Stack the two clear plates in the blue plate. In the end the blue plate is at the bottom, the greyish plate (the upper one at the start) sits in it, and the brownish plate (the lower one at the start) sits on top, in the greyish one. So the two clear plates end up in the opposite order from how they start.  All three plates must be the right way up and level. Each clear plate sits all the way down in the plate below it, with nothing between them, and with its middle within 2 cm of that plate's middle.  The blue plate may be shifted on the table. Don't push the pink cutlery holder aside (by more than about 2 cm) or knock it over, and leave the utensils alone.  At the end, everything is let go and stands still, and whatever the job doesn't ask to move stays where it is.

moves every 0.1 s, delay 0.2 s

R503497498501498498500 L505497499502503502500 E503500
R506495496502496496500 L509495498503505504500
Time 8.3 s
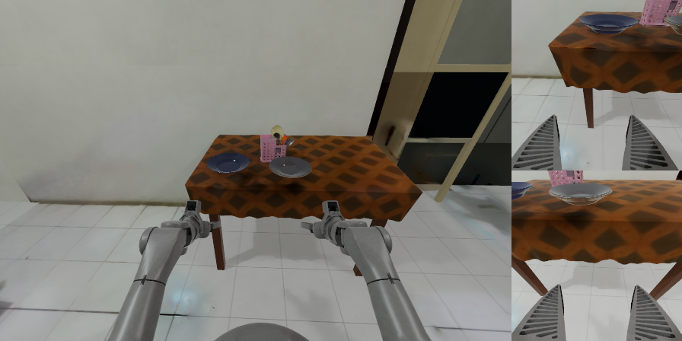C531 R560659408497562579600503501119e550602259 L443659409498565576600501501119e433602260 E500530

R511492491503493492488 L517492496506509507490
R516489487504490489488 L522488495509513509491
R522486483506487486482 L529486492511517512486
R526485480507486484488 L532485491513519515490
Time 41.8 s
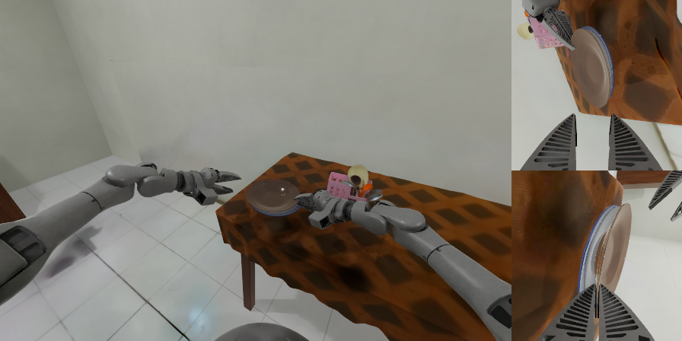C531 R538637421447545572458413524004e591590276 L478617425562545564450586489058e396555295 E500530

R508500496497500493505
R513498496498501495508
R517496496499501498506
R522497493499501500506
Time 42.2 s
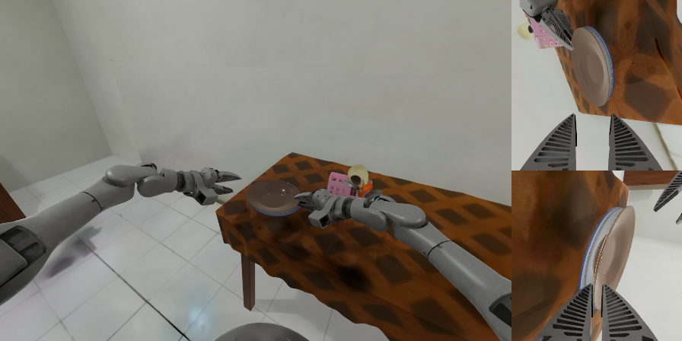C531 R540637420449550570452416525018e592589276 L478617425562545564450586489058e396555295 E500530

R525498491
R528493490499501500518
R528487489499500500516
R527481489499500499519
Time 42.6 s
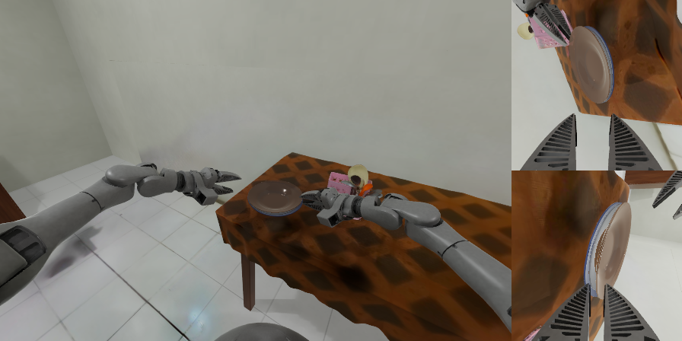C531 R548633418450549571453416525031e597588274 L478617425562545564450586489058e396555295 E500530

R527477489499501499512
R521473491499501499516
R517473492499500499512
R510484495499500499506
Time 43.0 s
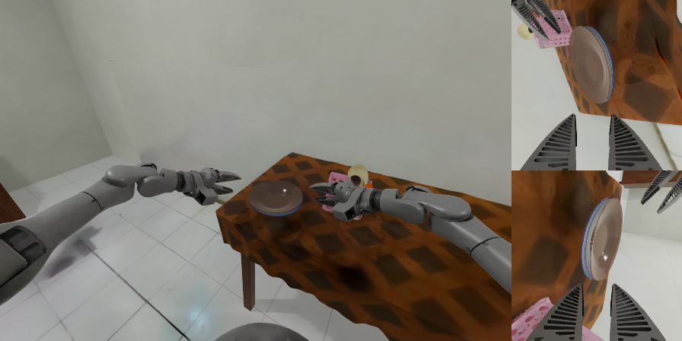C531 R556622415450549571453415525053e603584271 L478617425562545564450586489058e396555295 E500530

R506497497
R503503498
R503502499
R504502499
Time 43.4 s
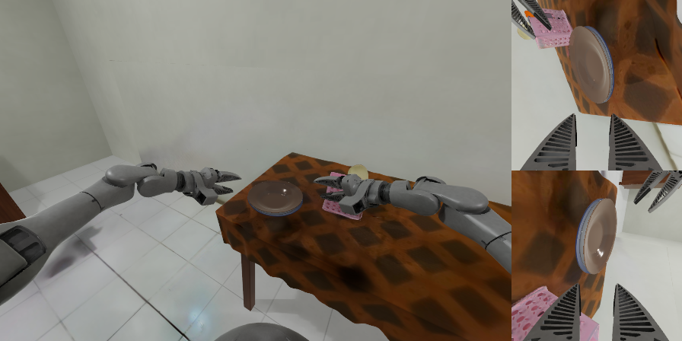C531 R558618414450550571452416525059e605583270 L478617425562545564450586489058e396555295 E500530

R503502499
R502501499
hold
hold
